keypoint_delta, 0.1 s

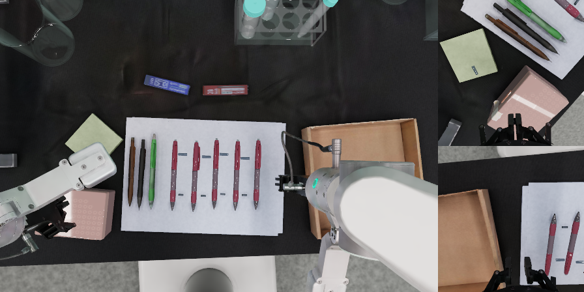R 144 526 -41, 0 100 0, -100 0 3, 19. L -253 512 -75, 0 100 0, 55 0 -84, 3. Camera 594, 2 100 4, 100 -2 0

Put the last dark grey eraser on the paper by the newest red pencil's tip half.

R569477502505500501496500503 L559499501499500502507500497
